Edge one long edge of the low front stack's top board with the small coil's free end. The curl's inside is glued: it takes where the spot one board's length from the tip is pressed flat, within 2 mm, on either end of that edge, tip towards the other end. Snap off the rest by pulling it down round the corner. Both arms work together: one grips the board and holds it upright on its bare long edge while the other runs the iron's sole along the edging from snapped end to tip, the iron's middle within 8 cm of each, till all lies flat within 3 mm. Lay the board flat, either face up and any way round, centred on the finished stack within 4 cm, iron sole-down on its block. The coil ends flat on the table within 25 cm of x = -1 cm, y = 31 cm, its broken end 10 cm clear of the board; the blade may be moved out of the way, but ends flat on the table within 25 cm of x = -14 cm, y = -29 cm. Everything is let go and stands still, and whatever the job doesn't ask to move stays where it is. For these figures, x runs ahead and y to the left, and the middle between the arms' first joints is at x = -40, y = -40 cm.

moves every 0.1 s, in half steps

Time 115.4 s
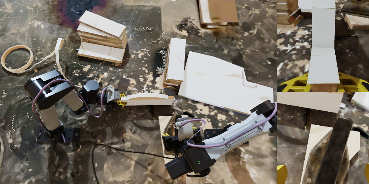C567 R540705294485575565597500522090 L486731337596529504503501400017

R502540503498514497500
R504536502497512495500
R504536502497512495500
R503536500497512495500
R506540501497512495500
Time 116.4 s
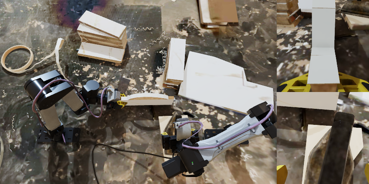C567 R540710295489574566599502515090 L486731337596529504503501400017

R507524500496506491500
R507524500496506491500
R507524500496504491500
R509524499496504491500
R508524497496504491500
R508524497496504491500
R509524499496504491500
R509524499496504491500
R508524497496504491500
R508524497496504491500
R507524500496504491500
R512528499496504491500
R513534501496504491500
R514534500496504491500
R512532499495504493500
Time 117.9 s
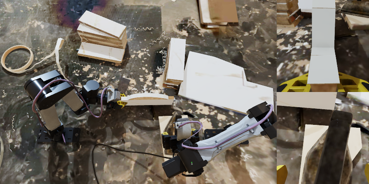C567 R541711295490574567599501514090 L486731337596529504503501400017

R512530499495504493500
R510528497495504493500
R509524499494504495500
R508520497494504495500
R508520497494504495500
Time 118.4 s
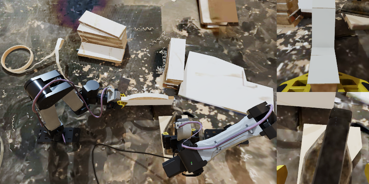C567 R541713296490574567599501514090 L486731337596529504503501400017

R508518497494504495500
R508518497494504495500
R508518497495504493500
R508518497495504493500
R506516498495504493500
R506516498495502493500
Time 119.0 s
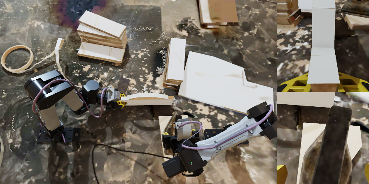C567 R542713295490574566599501513090 L486731337596529504503501400017

R506516498497502495500
R507516500497502495500
R506514501497502495500
R504512499497502495500
R504512499497502495500
R504512499497502495500
R504512499497502495500
R504512499497502495500
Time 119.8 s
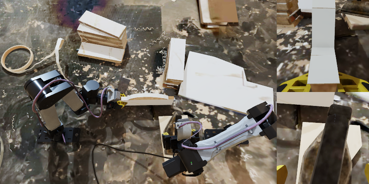C567 R542714295491575566599501513090 L486731337596529504503501400017

R504512499497502495500
R504510499
R504508499
R503506500
R503506500
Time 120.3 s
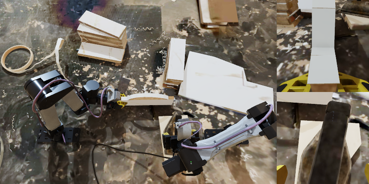C567 R542714295492576565599500512090 L486731337596529503503501400017

R501504502
R500504500
hold
hold
hold
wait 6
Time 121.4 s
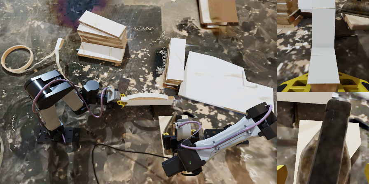C567 R542715295493576565599499512090 L486731337596529503503501400017

R498492501500500500460
R497486500500500500460
R497486500500500500460
R497486500500500500460
R501490502500500497460
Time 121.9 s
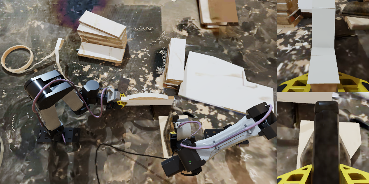C567 R542714295493576564599499512026 L486731337596529503503501400017

R501492502502498499474
R501492502502500499474
R501492502502500499474
R501492502
R501492502
R501492502
R501492502
R501492502
R501492502
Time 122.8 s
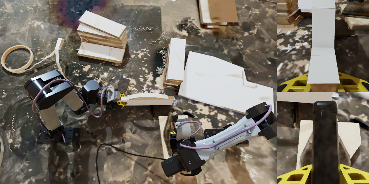C567 R542714295493576564599499512026 L486731337596529503503501400017

R501492502
R501492502
R501492502
R501490502
R501488502503496500490
R500486503
R500484503
R500480503503494500490
R500478503503494500490
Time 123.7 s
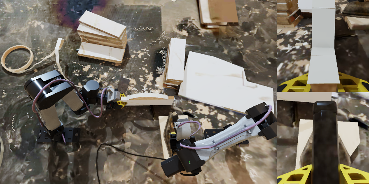C567 R542714295494577564599498512026 L486731337596529503503501400017

R498476504502494503490
R497474507502494503490
R497474507503492505490
R496472505503492505490
R496468505505492507490
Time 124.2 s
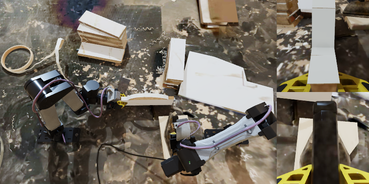C567 R542714294495577563599495514026 L486731337596529503503501400017

R497466507503492508490
R496464508503492508490
R496462508504492509490
R496460508504492509490
R494458509505492511490
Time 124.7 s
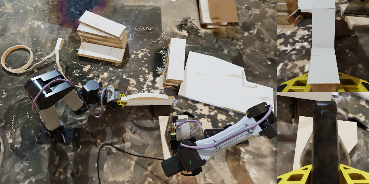C567 R543713294495578562599494516026 L486731337596529503503501400017

R493456510505492511490
R494454512506492513490
R492452513506490513490
R492450513508490511490
R490450514508488511490
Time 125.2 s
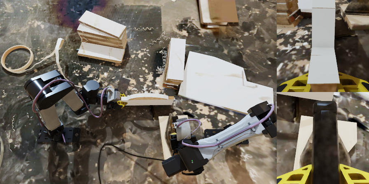C567 R542711294494579561598494518026 L486731337596529503503501400017

R489450513508488511490
R488450514508488514490
R486448515508488514490
R486448515508488514490
R486446515508488514490
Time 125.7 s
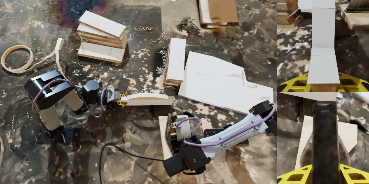C567 R542709293492580560597493523026 L486731337596529503503501400017

R486446515509488516490
R484446516509488516490
R483446514509488516490
R482446516509488516490
R482446516510488517490
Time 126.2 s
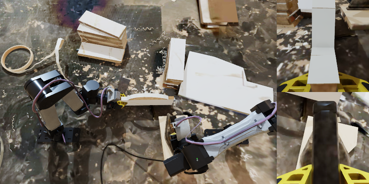C567 R541707293490580559596492527026 L486731337596529503503501400017

R481446518510488517490
R481444518510488517490
R479444519510488517490
R479442519509488520490
R479442519509490520490
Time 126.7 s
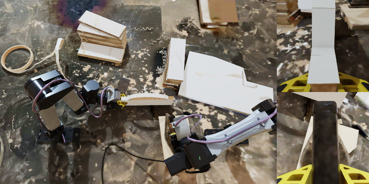C567 R541704293487581558594491533026 L486731337596529503503501400017

R479442519509490520490
R477442519509490520490
R477442519509490523490
R477442519509490523490
R475442520509490523490
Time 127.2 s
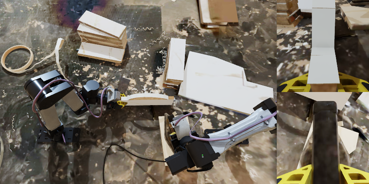C567 R540702293485581557592491538026 L486731337596529503503501400017

R474440519509490523490
R474440519509490523490
R474440519509490523490
R474440519509490526490
R474440519509492526490
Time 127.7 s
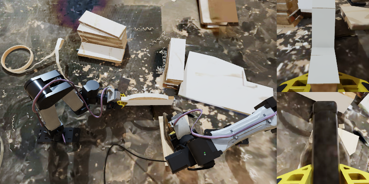C567 R539700294483581555590490543026 L486731337596529503503501400017

R474440519509492526490
R471438518509492526490
R473442517509494526490
R474446516507496527490
R477450516507496527490
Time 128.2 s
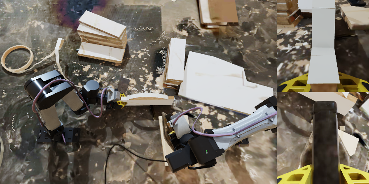C567 R538698294481582555588489546026 L486731337596529503503501400017

R477452516507498527490
R477452516508498529490
R477454516508500529490
R477454516508500529490
R477454516508500529490
R477454516508500529490
R477454516508500529490
R477454516508500529490
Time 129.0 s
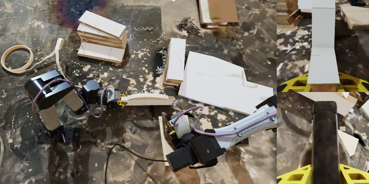C567 R539697294480582554588491547026 L486731337596529503503501400017

R476456515509500526490
R476466515511500522490
R475476513512500516490
R478484511509500513490
R480486509508500511490
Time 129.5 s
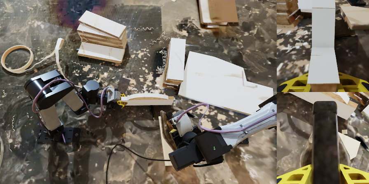C567 R538694295475580554588495547026 L486731337596529503503501400017

R480486509508502511490
R480486509509502513490
R480486509509502513490
R480486509508502511490
R480486509508502511490
R480486509509502513490
R481486508509502513490
R481486508509502513490
R481486508508502511490
R478478511508498511490
R478468513508496511490
R476460515509496513490
R474456516508494514490
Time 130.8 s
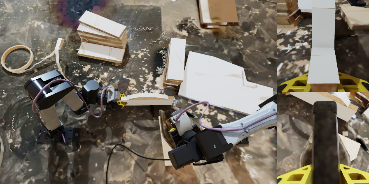C567 R537692296474580554587496549026 L486731337596529503503501400017

R477456516508494511490
R479456519510494510490
R480456517509492509490
R480456517507492510490
R480456517508492511490
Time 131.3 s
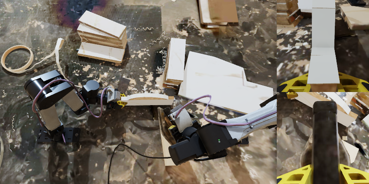C567 R536686298472580553585495553026 L486731337596529503503501400017

R479456515506492513490
R478456513505492511490
R475456513505494511490
R470458514504494512490
R469460512504494512490
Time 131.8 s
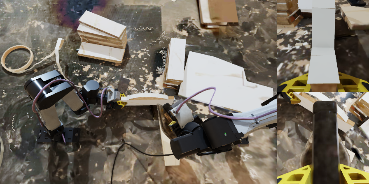C567 R536680300469579553583495556026 L486731337596529503503501400017

R465466513504494512490
R460466513503494510490
R456470514501496512490
R449474514501496512490
R445484512500496510490
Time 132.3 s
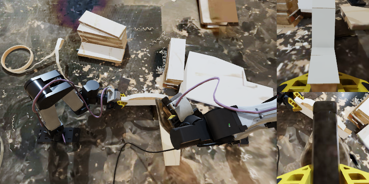C567 R534675304468578553582495558026 L486731337596529503503501400017

R438490510500496510490
R434492507498496511490
R430488508498498514490
R427484508497498517490
R425482509497498517490
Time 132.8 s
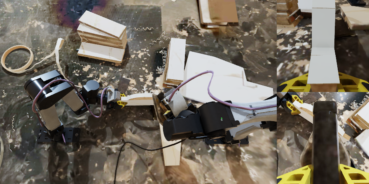C567 R530674309470579554581491558026 L486731337596529503503501400017

R424484510497498517490
R425484512496498518490
R425486512497498520490
R425486512497498520490
R423486513497498520490
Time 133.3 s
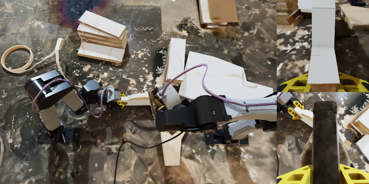C567 R525672312471580553581490558026 L486731337596529503503501400017

R422484514497498520490
R420486515498498521490
R420486518498498521490
R420488518498500521490
R418488519498500521490
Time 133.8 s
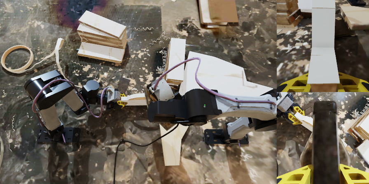C567 R520672317473580554581489557026 L486731337596529503503501400017

R416490520497500524490
R419490521497500524490
R419490524497500524490
R417488525499500526490
R416488523499500526490
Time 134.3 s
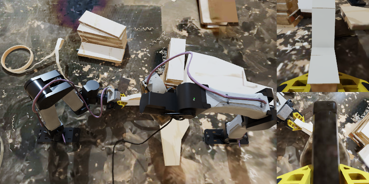C567 R515672322475581554582489556026 L486731337596529503503501400017

R416490523499500526490
R414488524499500526490
R415488526500502527490
R415488529500502527490
R416486527500502527490
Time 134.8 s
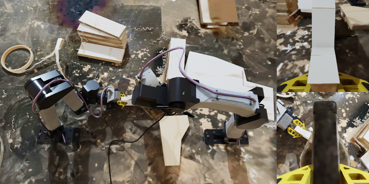C567 R510673327476581554583489554026 L486731337596529503503501400017

R423486520500500527490
R427484518501500526490
R430486515501498526490
R428484517501500526490
R434486515500500524490
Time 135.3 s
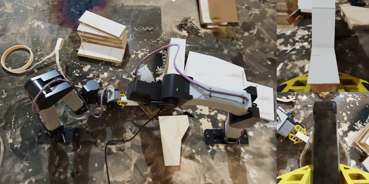C567 R506674330476580555584489553026 L486731337596529503503501400017

R434486515499500526490
R436486514500500524490
R436486516500500524490
R434486517500500524490
R438486512500500524490
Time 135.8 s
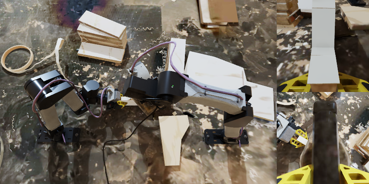C567 R504674333476580555585489552026 L486731337596529503503501400017

R444486508500498524490
R449486504500498524490
R451486503500498524490
R449486504500498524490
R449486504500498524490
R449486504500498524490
R449486504500500524490
R449484504500500524490
R451484503500500524490
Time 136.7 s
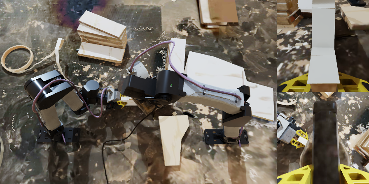C567 R503674333476581554584489553026 L486731337596529503503501400017

R452484505500500524490
R452484505500500524490
R452484505500500524490
R452484505502500523490
R500500500500500500490
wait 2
R485494503500500507490
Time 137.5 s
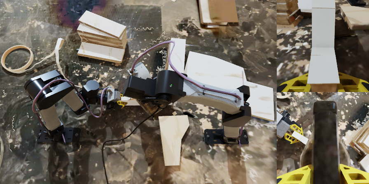C567 R506675332481583553583485553026 L486731337596529503503501400017

R475490503502500513490
R471490504503500515490
R471490504503500515490
R469488505503500518490
R465486505502500520490
R462484505502500520490
R460484506503500522490
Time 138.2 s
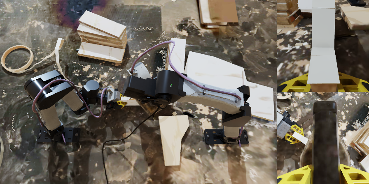C567 R506675332480582553583486553026 L486731337596529503503501400017

R460482506502500523490
R457482506503500525490
R456480507503500525490
R456480507503500525490
R456480507501500526490
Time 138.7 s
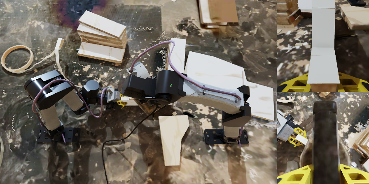C567 R504674333478582554584488553026 L486731337596529503503501400017

R455478505501500526490
R453478506502500528490
R452478505502500528490
R455478505501500526490
R459480505503500525490
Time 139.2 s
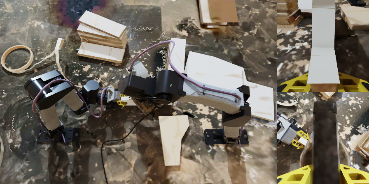C567 R503674333476581554584490553026 L486731337596529503503501400017

R461480503502500523490
R461482503502500523490
R463482504501500522490
R463482504501500522490
R463482504501500522490
R463482504501500522490
R463482504501500522490
R463482504501500522490
R468484503501500519490
